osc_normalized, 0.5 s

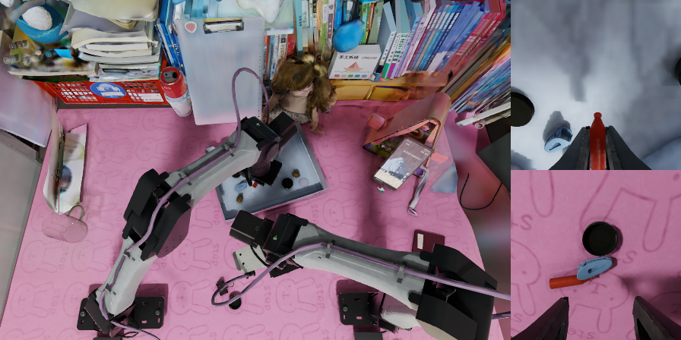R 127 -60 69, 1 0 -100, 95 32 1, 44. L 334 -23 49, 2 -1 -100, -46 -89 0, 9. Camera 48 -6 822, 37 -1 -93, -2 -100 0

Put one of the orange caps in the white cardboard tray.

[-0.032, 0.091, -0.036, 0.000, 0.000, 0.006, 0.00, 0.000, 0.000, -0.044, 0.002, 0.003, 0.039, 1.00]
